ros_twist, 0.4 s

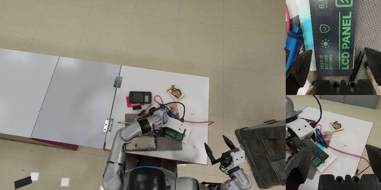R 177 -282 211, 89 36 -27, 36 -93 -4, 84. L 263 -101 37, -14 -28 -95, -93 36 3, 84. Camera 74 36 1017, 35 -1 -94, 2 -100 2

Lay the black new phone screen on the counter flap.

right_twist: {linear: {x: 0.000, y: 0.000, z: 0.000}, angular: {x: 0.00, y: 0.00, z: 0.00}}
right_gripper: {position: 0.084}
left_twist: {linear: {x: -0.002, y: -0.002, z: 0.002}, angular: {x: 0.00, y: 0.00, z: -0.01}}
left_gripper: {position: 0.084}
